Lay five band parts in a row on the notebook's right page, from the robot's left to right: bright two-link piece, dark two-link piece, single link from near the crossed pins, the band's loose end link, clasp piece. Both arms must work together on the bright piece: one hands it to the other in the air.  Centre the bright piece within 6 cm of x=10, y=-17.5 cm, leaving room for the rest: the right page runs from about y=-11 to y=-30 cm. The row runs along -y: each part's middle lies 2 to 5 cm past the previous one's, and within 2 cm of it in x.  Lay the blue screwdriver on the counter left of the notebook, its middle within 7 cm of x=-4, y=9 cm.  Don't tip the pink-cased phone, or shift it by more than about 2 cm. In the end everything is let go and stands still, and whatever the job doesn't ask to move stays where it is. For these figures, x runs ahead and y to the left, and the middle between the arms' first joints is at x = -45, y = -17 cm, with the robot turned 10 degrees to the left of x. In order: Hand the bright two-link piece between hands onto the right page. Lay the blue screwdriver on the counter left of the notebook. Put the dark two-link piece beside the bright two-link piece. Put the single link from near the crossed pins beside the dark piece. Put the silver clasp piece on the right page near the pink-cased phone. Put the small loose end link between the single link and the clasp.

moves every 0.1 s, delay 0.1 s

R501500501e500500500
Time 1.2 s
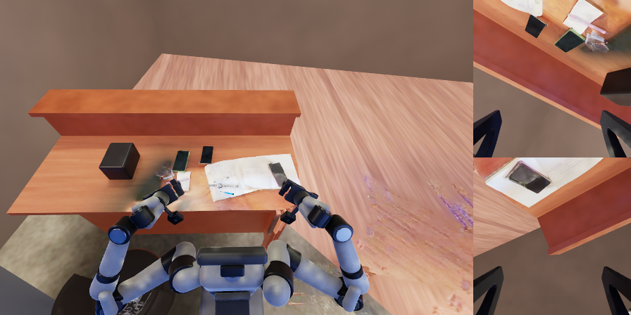C552 R564680352500561579412462529089e605711266 L440681350499564577416541465089e403710261

R503498502500501503500e500501501
R506497505499501506500e500502503
R510496508499502509500e501503504
R514494510500504512500e501504505
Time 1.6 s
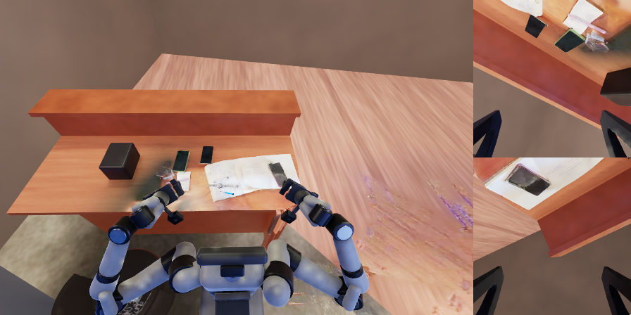C552 R565680353498563578414459530089e605711266 L440681350499564577416541465089e403710261

R517493512499505514500e500506506
R520493514499504517500e501506508
R522493516499505519500e501507509
R524496518498505520500e500508510
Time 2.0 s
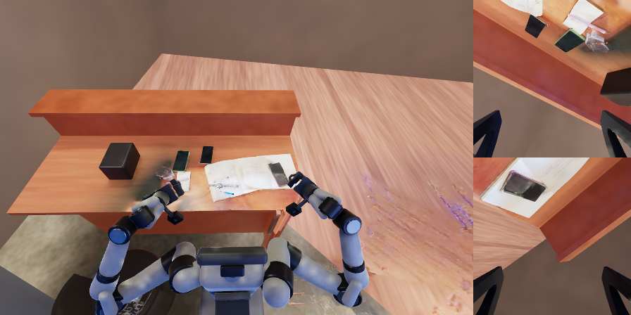C552 R573680359487565575428442538089e605713270 L440681350499564577416541465089e403710261

R524497520497505521500e501508513
R525499523497506523500e500508514
R523502525496505524500e500509515
R522506526495505525500e499509517
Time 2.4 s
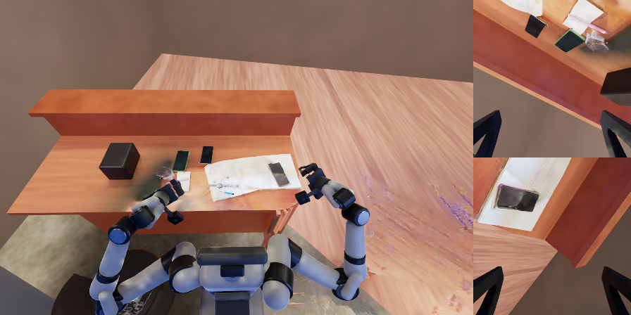C552 R581682369471564571452426547089e605717275 L440681350499564577416541465089e403710261

R520510528494504525500e499509518
R516513530493504525500e498509520
R511517532491503525500e498508522
R505518533490502524500e497507523
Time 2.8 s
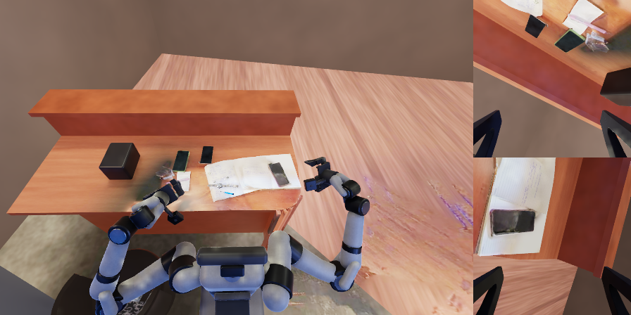C552 R585690381451560563481422560089e604721283 L440681350499564577416541465089e403710261

R500521534489501523500e496506524
R493524535488500522500e495506525
R486526534487500521500e494505525
R479527532486499519500e493504525
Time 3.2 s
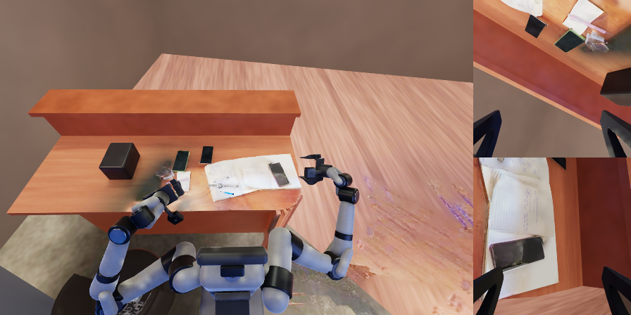C552 R582700393434555552501432573089e603723291 L440681350499564577416541465089e403710261

R473527530486497517500e493502525
R467527528485497515500e492500526
R463527525484496512500e491499525
R459526521485495510500e491498525
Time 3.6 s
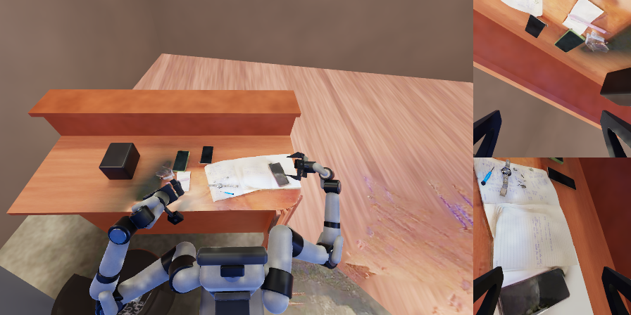C552 R568714403420548535510453588089e599724300 L440681350499564577416541465089e403710261

R457525517485495508500e491497523
R456524512486495506500e491497521
R457522509486495505500e491496520
R459521506487495503500e491495519
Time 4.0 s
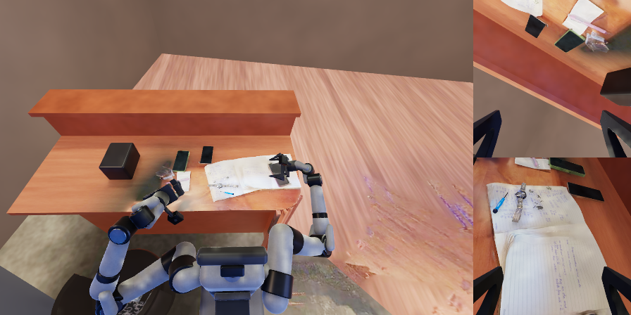C552 R549726407412545516505475597089e595724309 L440681350499564577416541465089e403710261

R462520503488495501500e491495517
R466517500490495500500e492495515
R471515499491496500500e493495512
R476513499492497499500e494495510
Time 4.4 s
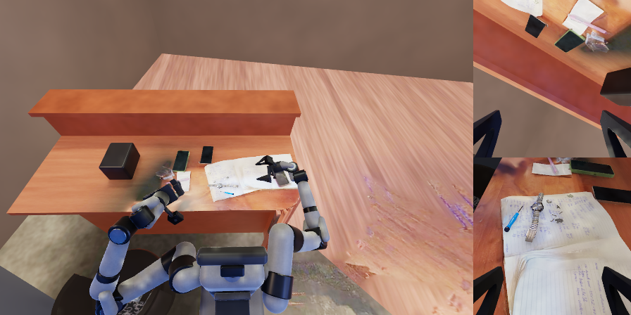C552 R533734406410545500496492600089e592722315 L440681350499564577416541465089e403710261

R481511499494498498500e495496508
R487508500496499498500e497497506
R494505501e498498503
R500503502e500499501
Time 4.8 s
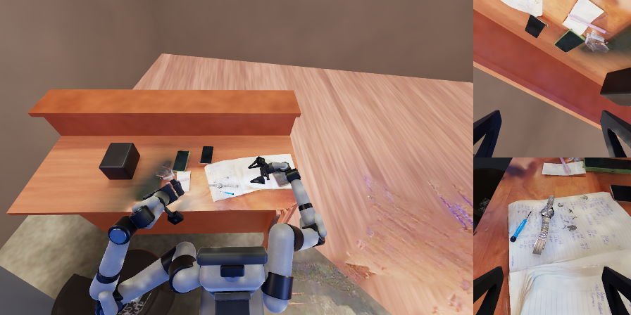C552 R525738405411545493491499600089e590721318 L440681350499564577416541465089e403710261

R502502502
R501502502
R501502502
R501502502
R501501502
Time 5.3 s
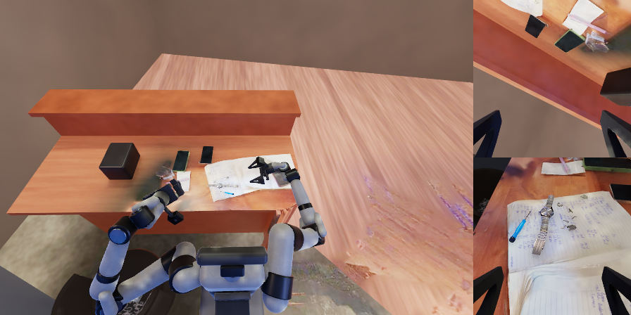C552 R525738405411546493492500600089e590721318 L440681350499564577416541465089e403710261

hold
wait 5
L500500501e500500500
L499499503500500497500e500501501
L498497505500500493500e500502502
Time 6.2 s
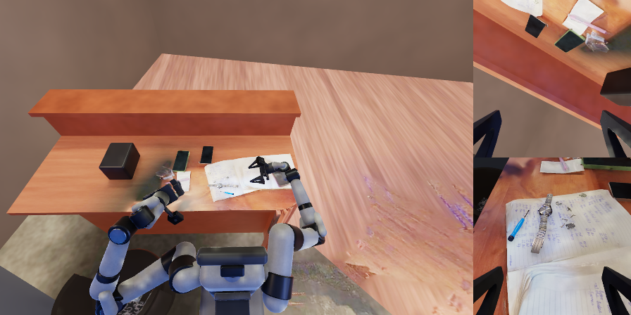C552 R525738405412546494493500600089e590721318 L440681350500564577416541465089e403710261

L497496509500499488500e499503503
L495492512500498484500e499504505
L493491514500498482500e499505506
L491490517501498480500e499506507
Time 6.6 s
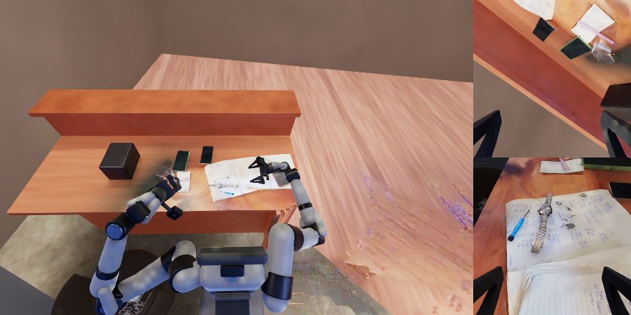C552 R525738405412546494493500600089e590721318 L439680354510564576424554464089e403711263

L489489520501498477500e500507508
L487489522501497474500e499508509
L484488525501496473500e500508511
L481489528500495472500e500509513
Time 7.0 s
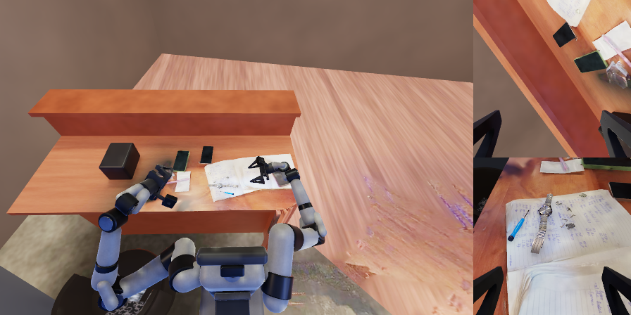C552 R525738405412546494493500600089e590721319 L435677362529558576448576462089e402714266

L478490531500494470500e500509514
L477493533499494469500e501509515
L476498535498493469500e501509516
L477502538497493469500e502509517
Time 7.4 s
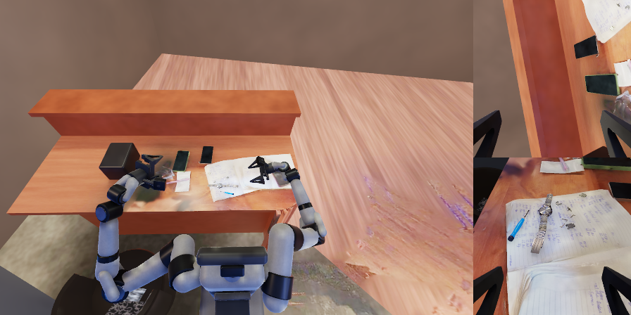C552 R525738405412546494493500600089e590721319 L426676377547541578494590456089e402718273

L479507540496492470500e502509519
L481513542494492471500e503509520
L485518542493492472500e504509521
L489525543492492473500e505508522
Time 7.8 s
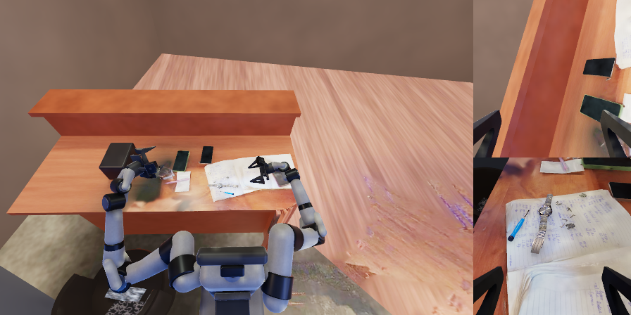C552 R525738405412546494493500600089e590721319 L420682392553528580532581451089e403721280

L496531543490492475500e506507522
L504537541487492477500e506506523
L512539538486493480500e507504523
L519542535486494483500e508503524
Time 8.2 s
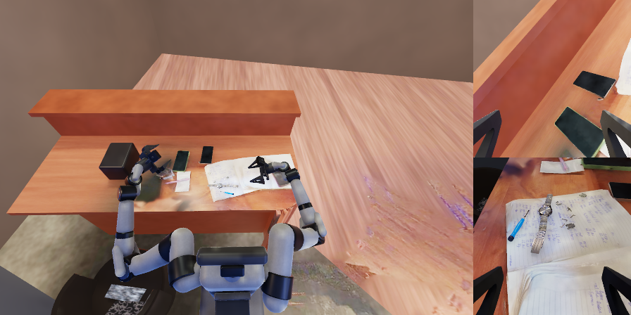C552 R525738405411546494493500600089e590721319 L420697409553523581562554444089e405724288

L525545532485495486500e508502523
L532546526484496489500e509501523
L536544520484497492500e509500522
L538543515484498495500e509499521
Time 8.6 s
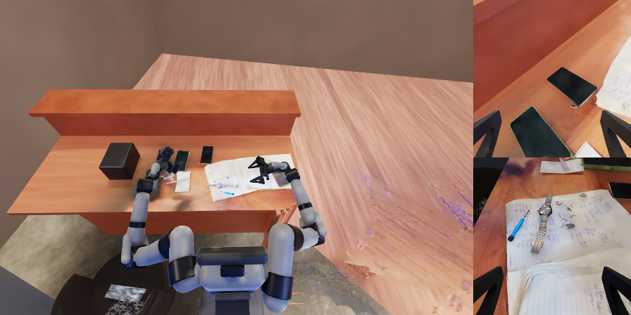C552 R525738405412546494493500600089e590721319 L433718421554532578574526438089e408725297

L539542510485498497500e509498520
L539539505486499499500e509498518
L538536500486500501500e509497517
L534532497488500502500e508497516
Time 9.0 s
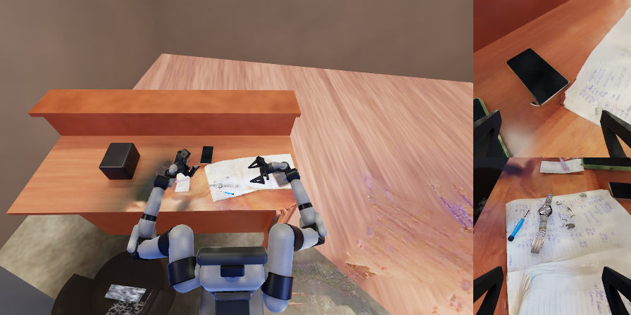C552 R525738405412546494493500600089e590721319 L450737424555547569575508434089e411725305

L530527496490501503500e508497513
L526525494491501504500e507497512
L521520494493501504500e506497510
L516515495494501503500e505497508
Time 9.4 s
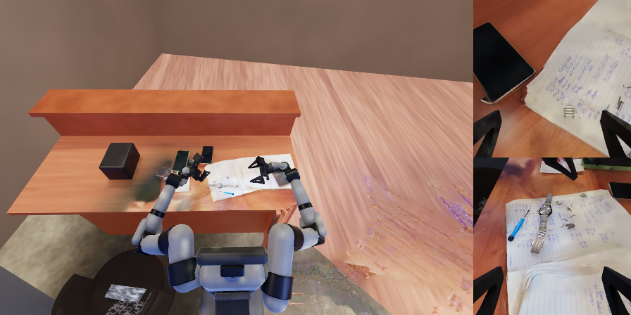C552 R525738405412546494493500600089e590721319 L463748421555558560573500432089e414724310

L509511496496500503500e503498506
L505506498498499503500e502499503
L502503500e501499502
hold
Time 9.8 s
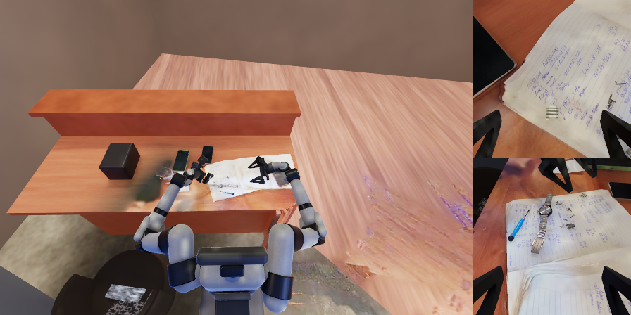C552 R525738405412546494493500600089e590721319 L466753420553563556573498432089e415723312

hold
hold
hold
R500500499500500500460 L501503501501501501460
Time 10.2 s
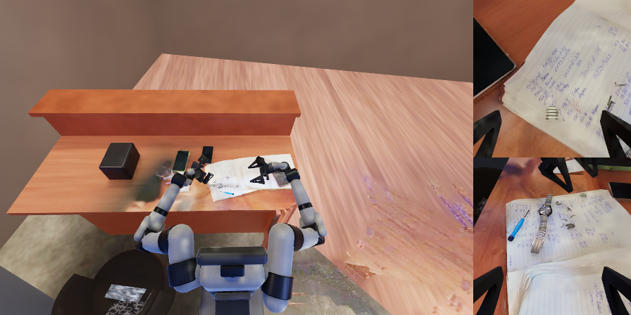C552 R525738405412546494493500600089e590721319 L467752420553563556573499432089e415723312

R500500499500500500460 L501505501501501501460
R500500500500500500460 L502506501501502501460
R500500500500500500472e505491501 L502506501502502502473
R500500499500500500487e506489501 L503506501502502502489
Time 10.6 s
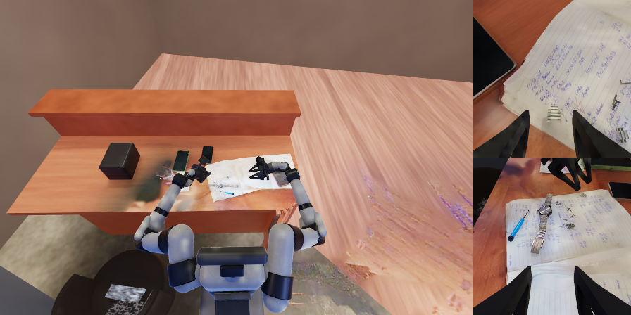C552 R525739405411546494493500600033e590721319 L467754420552564557573502431034e415723312

R502498500 L503505501
R502497502 L501507500
L501507500
L501508500
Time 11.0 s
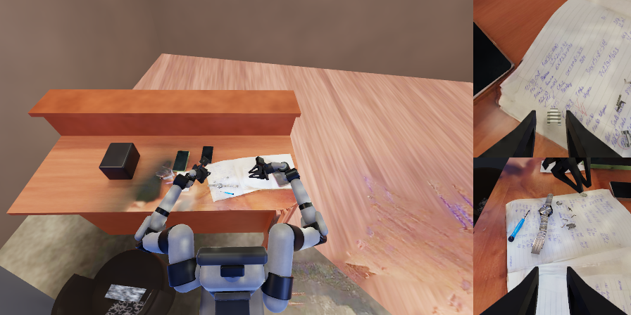C552 R525739405412546493493500600025e591719319 L467756421552563557572504431026e416723312

Re504490501 L501510498
Re505490501 L501510498
L501507499
L501504499
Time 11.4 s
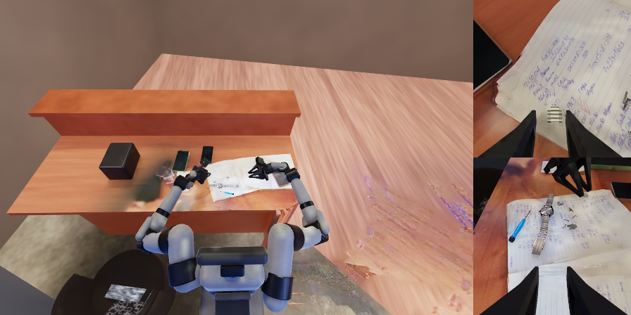C552 R525739405412546493492501600025e592717319 L467759421552563558572504431026e416724312

L501503498
L501503498
L501503498
L501503498
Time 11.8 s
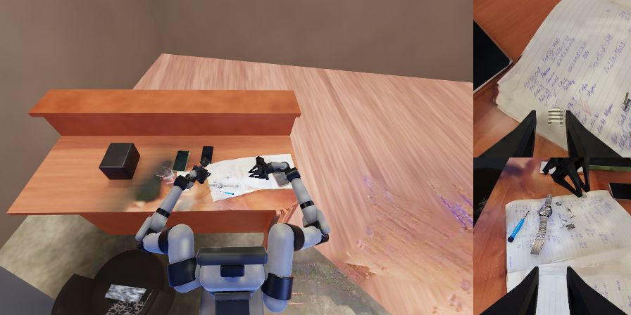C552 R525738405411546494493500600025e592716319 L467759421552563558572504431026e416724312

L501503498
L501503498
L501503498
L501503498
L501502498
L501502497
L502501496
L502500496
L502501497499500500495
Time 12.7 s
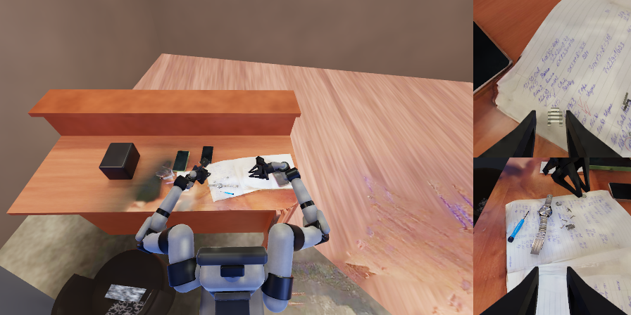C552 R525738405411546493493500600025e592716319 L467759421552563558572504431026e416724312

L501501498500500500495
L500501499500500500492
L500500499500500500492
L500500499499500500492
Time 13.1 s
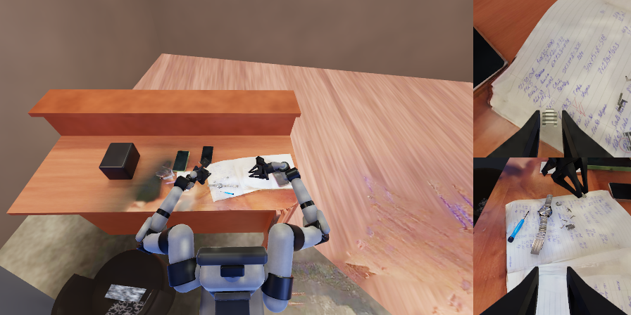C552 R525738405411546493493500600025e592716319 L468759421552563557571504430017e416724312

L499500500500500500495
hold
hold
hold
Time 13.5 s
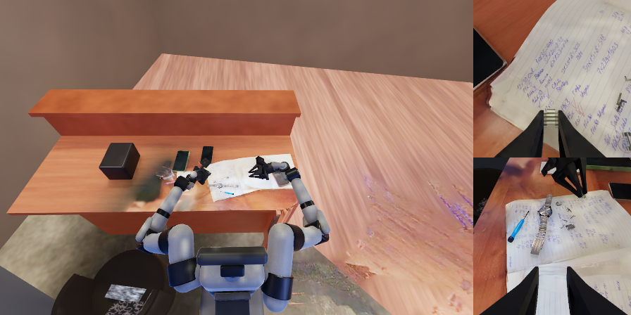C552 R525738405411546493493500600025e592716319 L468759421552563557571504430013e416724312

L499493500500500500495
L499486500500500500506
L500482500
L500478503
L500483504
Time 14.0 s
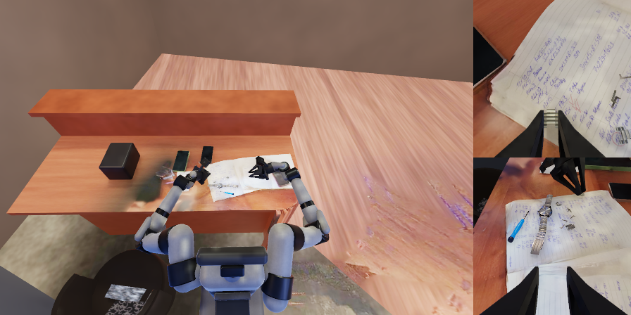C552 R525738405411546494493500600025e592716319 L468757420552564556571503430013e416723312

L500491502
L501495501
L500495501
L500495501
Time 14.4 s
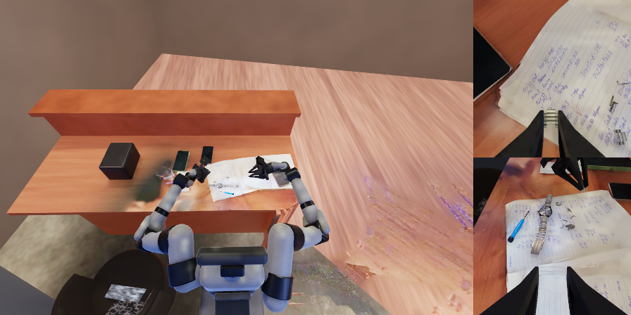C552 R525738405411546494493500600025e592716319 L468754420552564557571504430013e415722312

L500495501
L500496501
L500498501
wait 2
R498501500 L511494496500505499500
R496502500 L521488492500510498500
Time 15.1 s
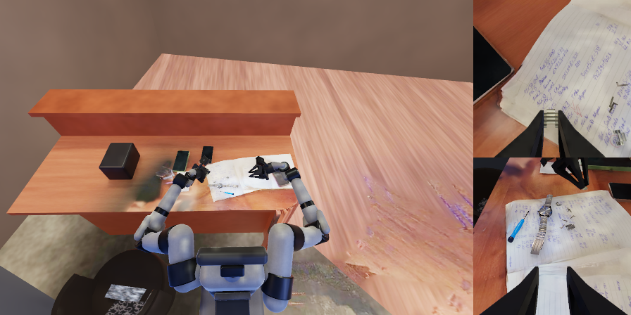C552 R525738405411546494493500600025e592716319 L469753420554563556570503429013e415722313

R494503499 L534482488500515497500
R494503500 L542481485501517497500
R493503499 L539485486501518497500
R491503499 L533489488501518497500
